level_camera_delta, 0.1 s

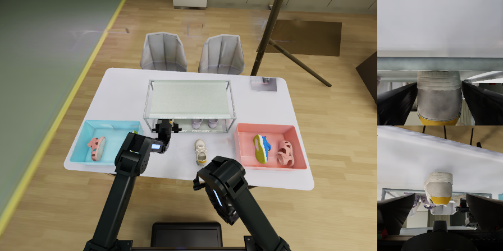R 90 796 133, -19 61 77, -97 0 -24, 82. L -127 832 435, 0 56 83, -100 0 0, 59. Camera 859, 0 89 45, 100 0 0

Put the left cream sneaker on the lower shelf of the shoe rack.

R500500500500500500501 L503496505502501499460
